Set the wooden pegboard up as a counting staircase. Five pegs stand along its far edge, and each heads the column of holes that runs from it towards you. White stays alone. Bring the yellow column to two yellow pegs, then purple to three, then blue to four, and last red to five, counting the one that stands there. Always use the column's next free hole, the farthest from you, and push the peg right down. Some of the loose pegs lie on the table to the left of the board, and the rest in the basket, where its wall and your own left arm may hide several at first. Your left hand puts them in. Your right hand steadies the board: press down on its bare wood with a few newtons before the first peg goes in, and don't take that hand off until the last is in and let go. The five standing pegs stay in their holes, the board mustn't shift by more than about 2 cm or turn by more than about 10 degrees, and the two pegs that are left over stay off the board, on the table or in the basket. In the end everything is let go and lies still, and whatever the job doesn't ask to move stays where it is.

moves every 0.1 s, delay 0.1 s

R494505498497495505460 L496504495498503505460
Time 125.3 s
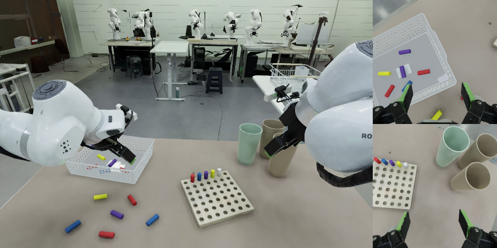C529 R566588376494586551588481543087e602513232 L448612398522585548581511443087e393505275

R487509497494491509460 L492507489496505511460
R479520496492488512460 L487510485493509518460
R474526495493489512460 L486511484491512522460
R468540494494489512460 L485514484489513523462
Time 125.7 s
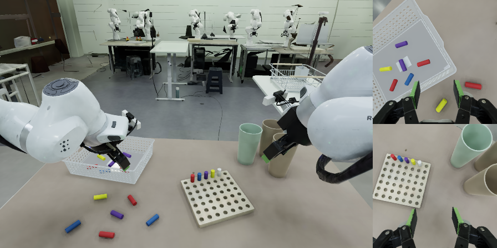C529 R560594374477588542584496554061e608511239 L444616392509592539570522432058e394505274

R467549493494489512460 L486514486488513523473
R469556494494489512460 L486515486487513522482
R473555496494489512463 L487514487486513521492
R481547498494489512472 L487514486485514520500
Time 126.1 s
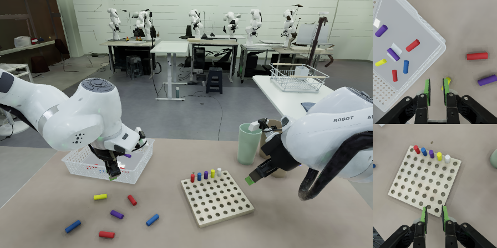C529 R547615370457586528573515567023e613507257 L438623385484596522546527415025e398505278

R486539500494489512482 L488515486484514519500
R492525503494489512492 L490513488487510515500
R496519502493489512500 L491511491490507511500
R498508502496494507500 L495505496496504505500
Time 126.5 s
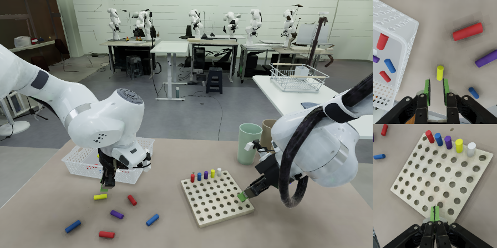C529 R542631369440579511557533575000e609506276 L433629379462592507524517404025e402506288

R500502503
R498499499 L500498501
hold
hold
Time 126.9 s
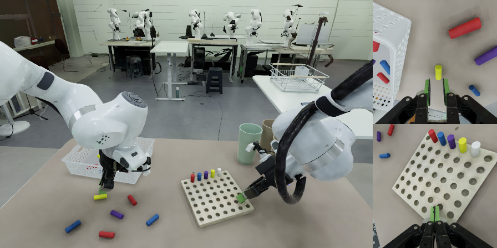C529 R541632370436577507553537576000e606506279 L432630378460592506521516404025e403506289

hold
R501503500
R502506499
R503508499
R501506500
R500504501
